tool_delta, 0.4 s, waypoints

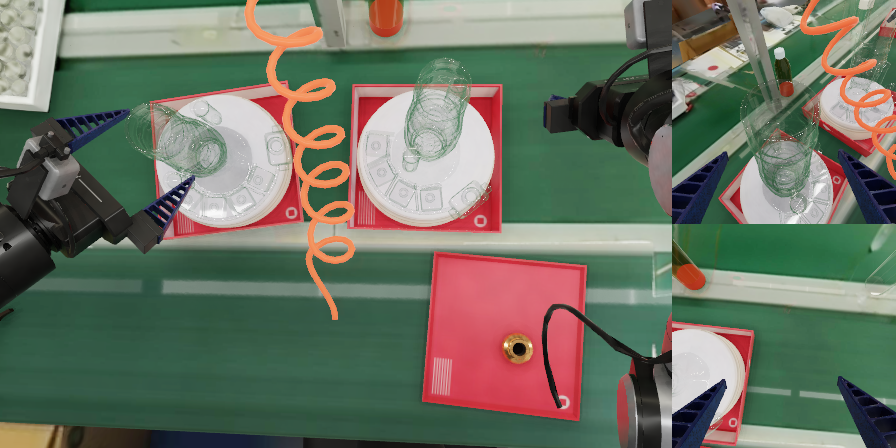R 247 615 224, -3 84 55, 100 -2 10, 103. L -258 550 154, 59 46 66, 69 13 -71, 103. Camera 852, -10 99 12, 99 10 0

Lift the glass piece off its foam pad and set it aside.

L502502526500499501459
